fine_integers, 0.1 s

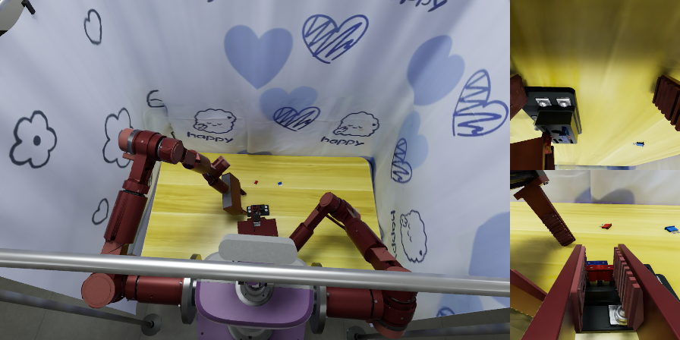R 397 18 45, 96 15 -25, 16 -99 0, 18. L 433 69 16, 7 -45 -89, 98 17 -1, 91. Camera -119 4 1270, 50 2 -86, 7 -100 2
39701,1798,4503,-24006,-1906,-18620,1769,43282,6865,1609,17715,21155,-4344,9141

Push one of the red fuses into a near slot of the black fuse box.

39534,1963,4462,-23946,-1918,-18601,0,43282,6867,1608,17695,21184,-4340,9192
